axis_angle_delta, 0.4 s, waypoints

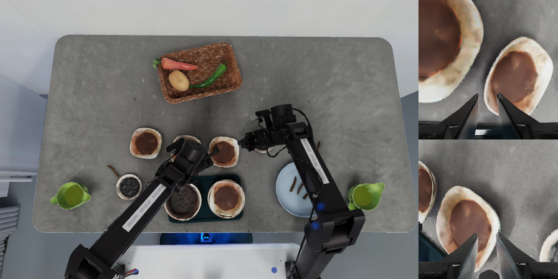R 434 -133 54, 2 61 -79, 30 -76 -58, 18. L 376 -5 53, 27 -38 -88, 40 -79 46, 19. Camera 303 -6 853, 18 -1 -98, -1 -100 1

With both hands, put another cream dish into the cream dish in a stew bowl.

right position: 0.0 0.0 0.0; rotation: 0.55 -0.70 0.45 0.3; gripper: 1.9
left position: -0.3 -0.6 0.2; rotation: -0.71 0.24 -0.67 2.2; gripper: 1.9
